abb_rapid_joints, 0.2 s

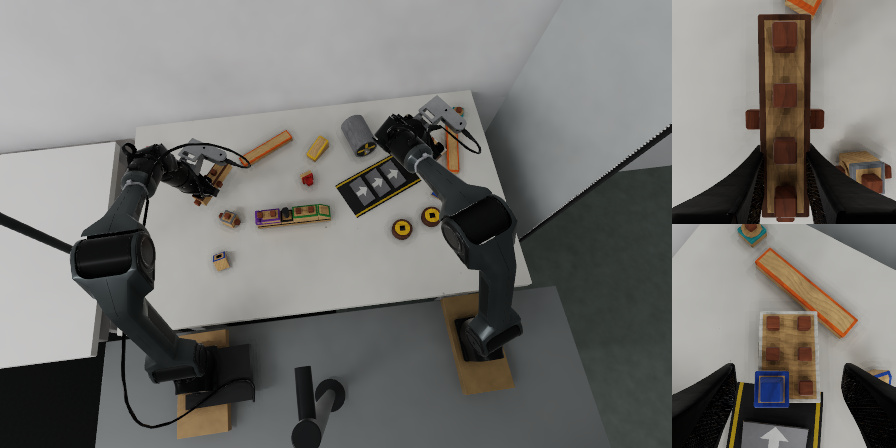R joints 20 120 -94 -32 68 88, 467 -259 103, 27 -43 -86, -84 -54 0, 81. L joints 1 111 -78 -13 48 42, 416 304 67, 20 -14 -97, -51 -86 2, 31. Camera -46 -5 908, 37 -2 -93, -9 -100 -2
T_ROB_R: MoveAbsJ [19.9,120.0,-93.6,-32.5,67.9,88.0], vmax, fine, tool0;
T_ROB_R: g_MoveTo 80.7;
T_ROB_L: MoveAbsJ [0.8,110.7,-77.7,-13.4,48.2,41.7], vmax, fine, tool0;
T_ROB_L: g_MoveTo 31.2;

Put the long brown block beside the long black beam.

T_ROB_R: g_MoveTo 81.0;
T_ROB_L: MoveAbsJ [-3.9,106.0,-75.9,-13.1,50.2,45.1], vmax, fine, tool0;
T_ROB_L: g_MoveTo 0.0;
